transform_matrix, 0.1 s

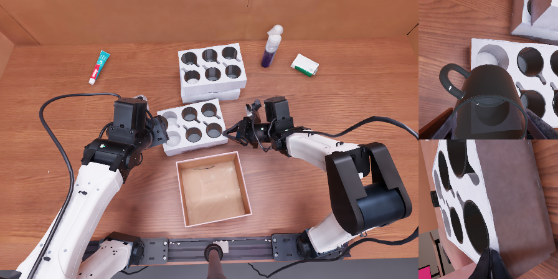R 340 -34 66, 20 83 -52, -11 -51 -85, 0. L 324 177 161, 56 -12 -82, 18 -95 26, 51. Camera 64 30 795, 33 -1 -94, -2 -100 0
right matrix: 0.975 -0.106 0.197 0.340 -0.223 -0.513 0.829 -0.034 0.013 -0.852 -0.524 0.066; gripper: 0.000
left matrix: 0.810 0.176 0.559 0.324 0.291 -0.949 -0.123 0.177 0.509 0.263 -0.820 0.161; gripper: 0.051

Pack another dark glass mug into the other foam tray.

right matrix: 0.972 -0.134 0.191 0.336 -0.233 -0.533 0.813 -0.036 -0.007 -0.835 -0.550 0.057
left matrix: 0.918 0.042 0.394 0.318 0.092 -0.990 -0.109 0.149 0.386 0.137 -0.912 0.151; gripper: 0.037
